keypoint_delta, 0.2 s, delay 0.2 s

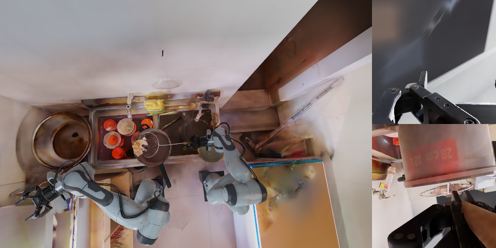R 43 1357 78, -96 28 -8, 3 -17 -98, 11. L -752 894 -274, -74 -29 -60, 64 -7 -76, 87. Camera 1568, 3 99 17, 100 -3 0

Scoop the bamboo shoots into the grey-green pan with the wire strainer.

R500493493498488485498491507 L500500500503500497497500503
